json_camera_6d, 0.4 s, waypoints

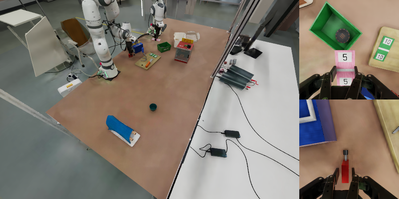R -239 -574 1460, 1 60 80, 53 68 -51, 36. L 84 -762 1460, -8 55 83, -37 76 -53, 49. Camera 891, -2 -58 -81
{"right": {"position": [-0.239, -0.574, 1.460], "rotation": [0.849, -0.427, 0.311, 0.528, 0.678, -0.511], "gripper": 0.036}, "left": {"position": [0.084, -0.762, 1.460], "rotation": [0.926, 0.351, -0.141, -0.370, 0.761, -0.533], "gripper": 0.049}}

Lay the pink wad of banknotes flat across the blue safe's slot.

{"right": {"position": [-0.240, -0.617, 1.409], "rotation": [0.846, -0.431, 0.313, 0.533, 0.676, -0.509], "gripper": 0.036}, "left": {"position": [0.084, -0.762, 1.460], "rotation": [0.926, 0.351, -0.141, -0.370, 0.761, -0.533], "gripper": 0.040}}
